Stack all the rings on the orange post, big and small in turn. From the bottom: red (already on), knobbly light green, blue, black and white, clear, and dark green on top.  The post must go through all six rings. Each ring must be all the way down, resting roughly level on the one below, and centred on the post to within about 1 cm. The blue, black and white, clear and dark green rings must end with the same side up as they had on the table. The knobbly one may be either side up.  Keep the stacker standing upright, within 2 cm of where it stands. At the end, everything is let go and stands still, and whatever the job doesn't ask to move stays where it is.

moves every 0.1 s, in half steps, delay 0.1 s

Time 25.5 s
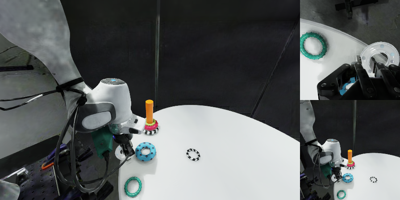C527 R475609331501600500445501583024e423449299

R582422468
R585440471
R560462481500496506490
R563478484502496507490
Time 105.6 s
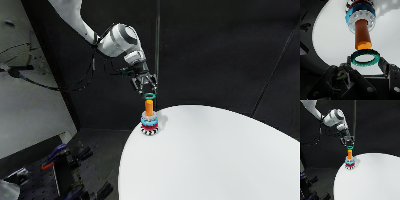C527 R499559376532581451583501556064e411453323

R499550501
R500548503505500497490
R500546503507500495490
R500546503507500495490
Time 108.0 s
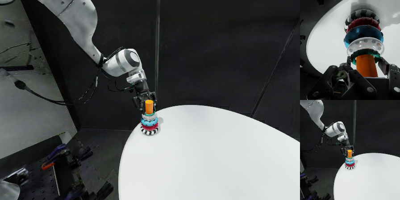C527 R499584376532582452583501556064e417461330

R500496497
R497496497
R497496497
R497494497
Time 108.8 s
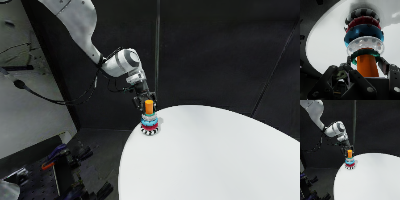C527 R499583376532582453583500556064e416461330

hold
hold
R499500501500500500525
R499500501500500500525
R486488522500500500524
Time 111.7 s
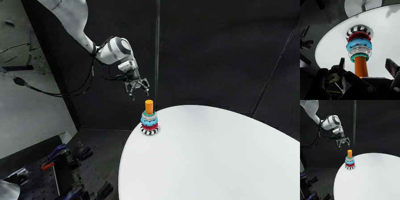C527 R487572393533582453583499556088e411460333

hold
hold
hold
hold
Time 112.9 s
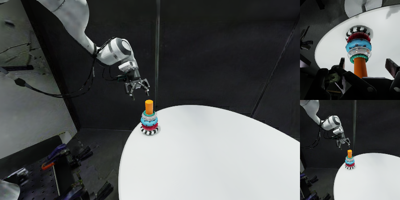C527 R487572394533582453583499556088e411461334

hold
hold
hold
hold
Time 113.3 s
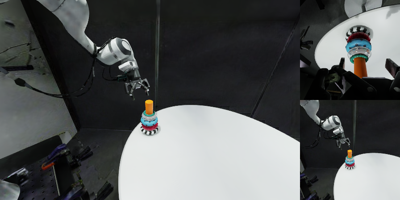C527 R487572394533582453583499556088e411461334

done
